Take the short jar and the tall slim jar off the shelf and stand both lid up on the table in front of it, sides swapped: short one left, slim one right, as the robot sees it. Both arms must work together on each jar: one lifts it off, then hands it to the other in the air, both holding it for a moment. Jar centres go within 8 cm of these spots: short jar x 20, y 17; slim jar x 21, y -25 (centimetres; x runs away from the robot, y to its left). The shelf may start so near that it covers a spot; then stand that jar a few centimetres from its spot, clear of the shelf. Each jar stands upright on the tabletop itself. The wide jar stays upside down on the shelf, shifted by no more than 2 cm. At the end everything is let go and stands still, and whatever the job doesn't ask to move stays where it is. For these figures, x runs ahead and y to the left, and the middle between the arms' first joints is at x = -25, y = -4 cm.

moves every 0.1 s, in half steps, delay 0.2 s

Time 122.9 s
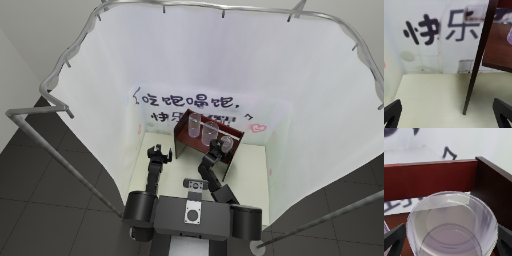C555 R557780420563518576577500436094e564795329 L459789417512534593599501487099e433802302

R509496505500502500472
R508494503502502500486
R508494503502502500495
R508496503500502500495
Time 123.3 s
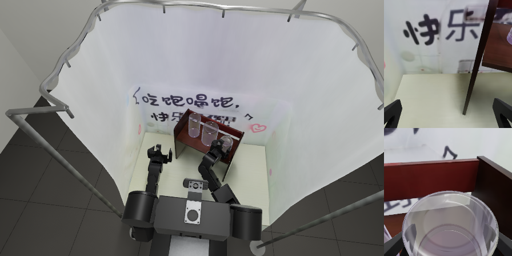C555 R557780421563518576577499436072e564795330 L459789417512534593599501487099e433802302

R506496501500500500495
R504476498502500500505 L509502489500502496500
R499458494 L520504478501504492500
R483448476504494502500 L523506471500506484500
R467444457506486503500 L527506469500510478500
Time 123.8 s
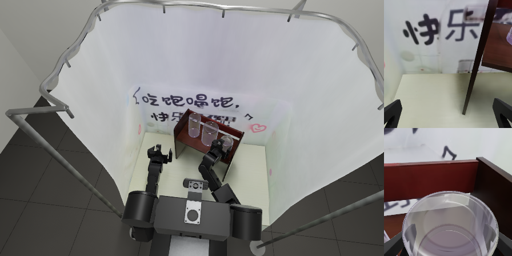C555 R558779421563518575577498436072e565795330 L459789416513534593599501486099e433802302

R467458459507486505500e510506481 L518496480502506484500
R463484454502476504500e531506470 L512498481502506482500
R456486453502464500500 L517496476503510473500
R453492445505460507500 L513504472501508476500
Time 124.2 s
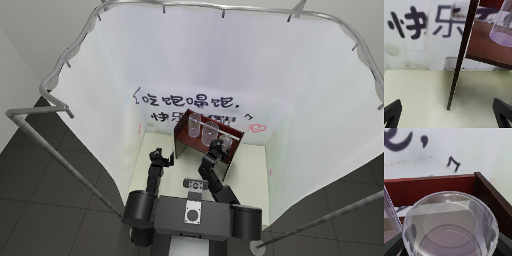C555 R553771416557518580582500442072e566795328 L464791412523532592597487480099e433801296

R454490447510462513500 L513504472501508476500
R459488456514468521500 L515504474501510476500
R466490464517472526500 L513508474501510476500
R468496467517476528500 L511512475499510476500
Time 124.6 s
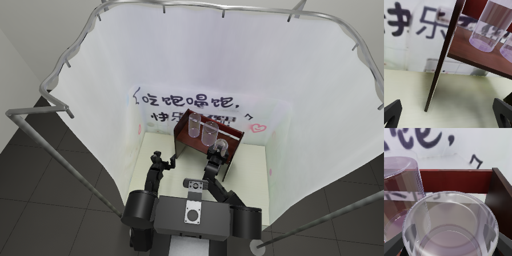C555 R546770409534517592593506464072e576795322 L468791407537524590591470471099e433801291

R470498467515478528500 L509518475497510476500
R468500467512478531500 L509516475499508476500
R472498469512478531500 L509518475498508478500
R483498472512480533500 L509520475497510476500
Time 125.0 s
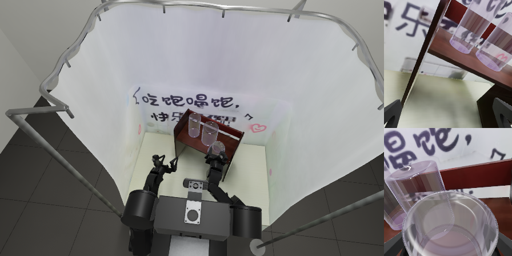C555 R539771405515511598594529482072e581796316 L473791402548514586580453463099e432800287

R487500475512482533500 L509516475499510476500
R489504477510484531500 L507520475498510478500
R488506479508482531500 L507520475498510478500
R488508481508484531500 L509522475498512478500
